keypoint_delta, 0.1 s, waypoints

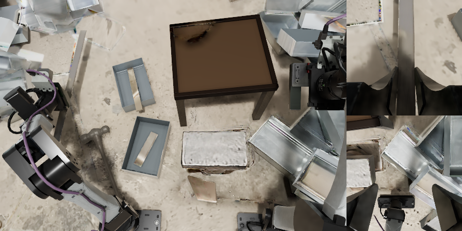R 278 568 272, 3 89 45, 100 0 -6, 87. L -479 774 452, 7 43 90, 100 -1 -7, 26. Camera 884, -9 91 41, 100 10 0

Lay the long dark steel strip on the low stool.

R500500500 L499504500473499502524499498
